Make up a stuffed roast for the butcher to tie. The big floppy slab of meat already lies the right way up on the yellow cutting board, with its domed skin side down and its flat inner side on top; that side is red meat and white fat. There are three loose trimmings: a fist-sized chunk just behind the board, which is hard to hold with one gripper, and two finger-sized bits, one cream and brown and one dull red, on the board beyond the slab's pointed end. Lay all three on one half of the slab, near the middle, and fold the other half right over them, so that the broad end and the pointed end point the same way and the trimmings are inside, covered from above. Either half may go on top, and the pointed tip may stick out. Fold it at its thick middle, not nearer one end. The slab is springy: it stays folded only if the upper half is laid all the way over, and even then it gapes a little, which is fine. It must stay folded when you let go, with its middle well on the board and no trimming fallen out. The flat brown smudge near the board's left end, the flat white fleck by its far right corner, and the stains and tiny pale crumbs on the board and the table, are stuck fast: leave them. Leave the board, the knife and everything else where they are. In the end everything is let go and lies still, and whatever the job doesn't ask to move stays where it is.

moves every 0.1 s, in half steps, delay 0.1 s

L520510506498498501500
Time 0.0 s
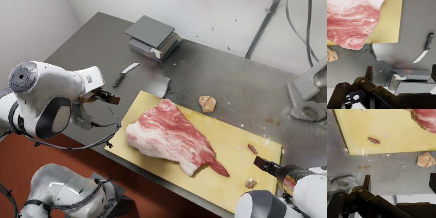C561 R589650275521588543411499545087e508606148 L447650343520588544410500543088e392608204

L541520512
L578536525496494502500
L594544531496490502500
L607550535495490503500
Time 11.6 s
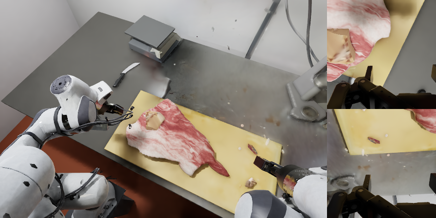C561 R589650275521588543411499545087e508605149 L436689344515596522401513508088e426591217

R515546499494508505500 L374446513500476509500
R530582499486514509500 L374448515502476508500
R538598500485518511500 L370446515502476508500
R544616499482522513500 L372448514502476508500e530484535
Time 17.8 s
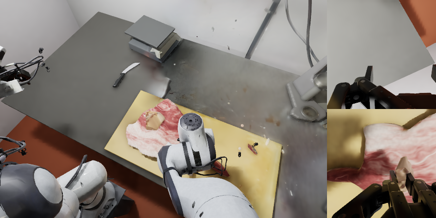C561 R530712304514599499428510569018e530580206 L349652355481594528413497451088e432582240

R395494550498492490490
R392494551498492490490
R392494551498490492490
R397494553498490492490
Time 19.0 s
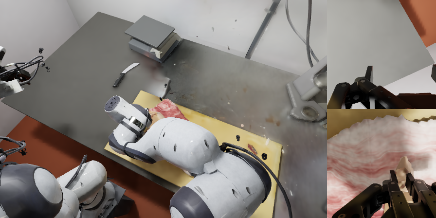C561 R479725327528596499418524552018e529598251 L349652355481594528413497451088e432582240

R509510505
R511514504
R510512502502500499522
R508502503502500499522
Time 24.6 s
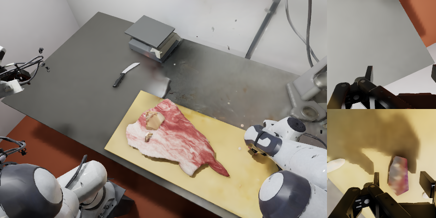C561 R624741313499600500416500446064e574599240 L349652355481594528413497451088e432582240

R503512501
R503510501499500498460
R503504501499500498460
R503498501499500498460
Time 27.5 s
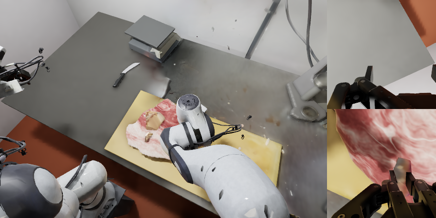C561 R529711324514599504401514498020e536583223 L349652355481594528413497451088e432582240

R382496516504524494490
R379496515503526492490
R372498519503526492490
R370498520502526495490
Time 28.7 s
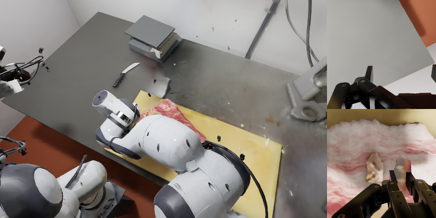C561 R468723331527596499416524549020e521602254 L349652355481594528413497451088e432582240

R507534501
R504520500
R504518500
R503512501500500500522
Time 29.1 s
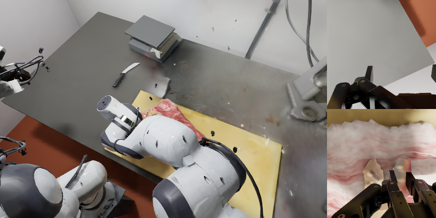C561 R469730331528596499418524551020e520605256 L349652355481594528413497451088e432582240

R501506502500500500522
R498498501500500500522
R498500501500500500514
hold
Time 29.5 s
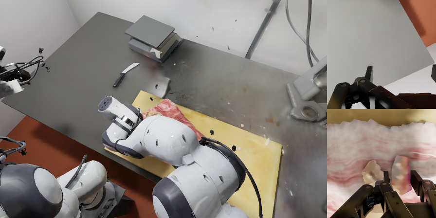C561 R470731331528596499418524551040e520605257 L349652355481594528413497451088e432582240

hold
hold
R496476500
R494452501
R490418498
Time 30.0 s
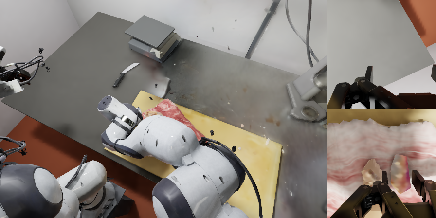C561 R469729332528596499418524551042e520604256 L349652355481594528413497451088e432582240

R489404496
R506406488500496500500
R525414482501492502500
R570446465505474506510
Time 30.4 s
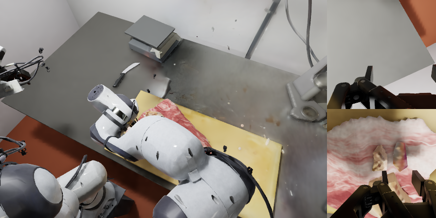C561 R468709331528596500417524550042e522597246 L349652355481594528413497451088e432582240

R601472452508458512510
R621496443510458513515
R613496444510460511507
R606496448509458509513
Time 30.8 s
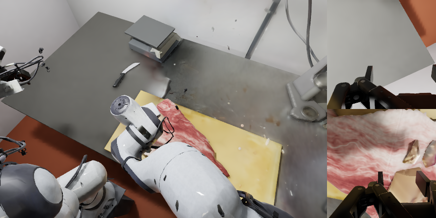C561 R489703323520597513405516525056e529584223 L349652355481594528413497451088e432582240

R612498447510458511507
R617498447510458511513
R614496446508458512507
R609498446508458512513
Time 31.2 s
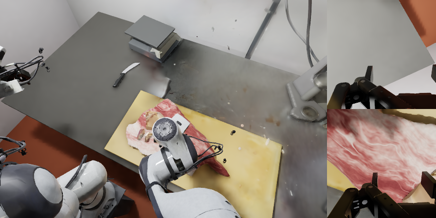C561 R513702312508597523401510494071e532580199 L349652355481594528413497451088e432582240

R612500447509456514508
R614506446510458513512
R614508446510458511506
R614514446509462509500
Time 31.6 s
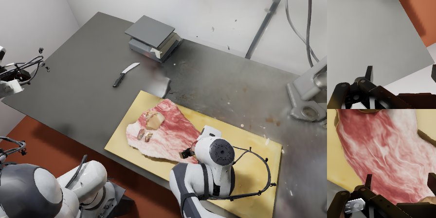C561 R537702302492595529407504463085e541582183 L349652355481594528413497451088e432582240

R610516448507466510500
R607522451507466510500
R609526450506466508500
R598526456505470506500
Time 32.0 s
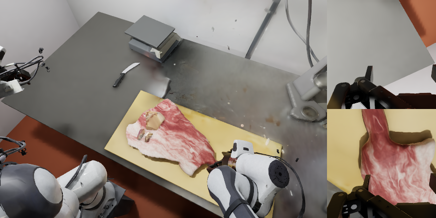C561 R561706291478593530420501440088e551585174 L349652355481594528413497451088e432582240

R588522463505474506500
R561516475504480505500
R542512482502486504500
R514506493501494502500
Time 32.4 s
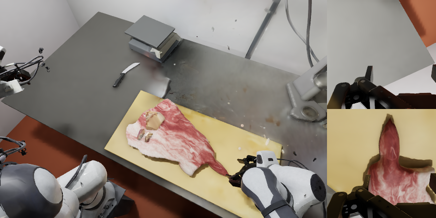C561 R578710283469591529431500427088e557587174 L349652355481594528413497451088e432582240

R505504497
hold
hold
hold
R491526509506500508500
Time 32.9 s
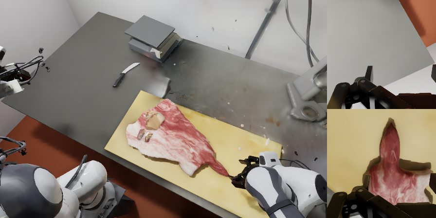C561 R580711283468590529432500426088e560587175 L349652355481594528413497451088e432582240

R484550517512500516500
R482578524518502525500
R482582528522502527500
R481586529523502529500
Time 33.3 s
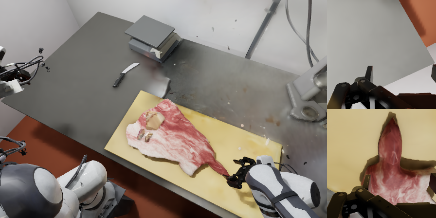C561 R576721286458583537432498427088e571590181 L349652355481594528413497451088e432582240

R479590530523502529500e653600514
R480582523516500519500e623590517
R484570518506500508500e584568527
R491542513
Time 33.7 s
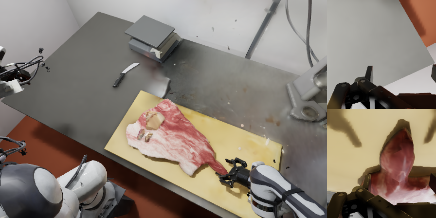C561 R571736291446570547432496427088e594604185 L349652355481594528413497451088e432582240

R493524512
R496520506
R498518505
R501508502502500499460
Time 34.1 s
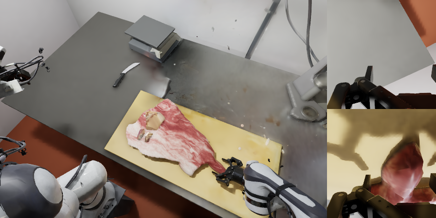C561 R570742292446571546432496427088e600609189 L349652355481594528413497451088e432582240

R501502502500500500460
R502500499500500500460
R500500500500500500460
R499502498500500500460
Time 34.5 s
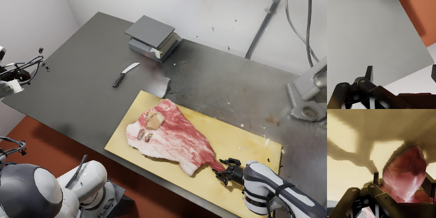C561 R570742293447571547432497427060e601610190 L349652355481594528413497451088e432582240

R501498497498500501460
R501498497498500501460
R499500498498500501460
R499500498500500500460
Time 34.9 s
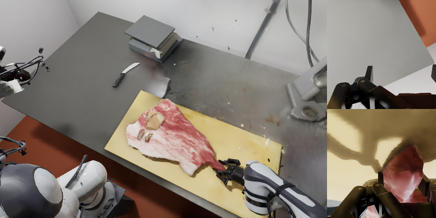C561 R570742293447571546432497427053e600609190 L349652355481594528413497451088e432582240

hold
R500478504495498489490
R500458509492496477490
R498428519486492460490
R494414525484490457490
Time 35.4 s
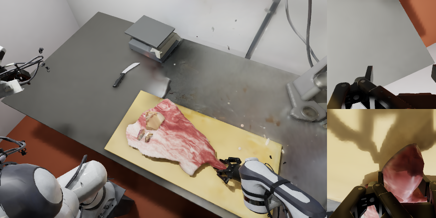C561 R571737294455579542434502425053e591601193 L349652355481594528413497451088e432582240

R489408527483490455490
R490404527483492455490
R488394535481492451490e354456472
R479382541474492441490e362466466
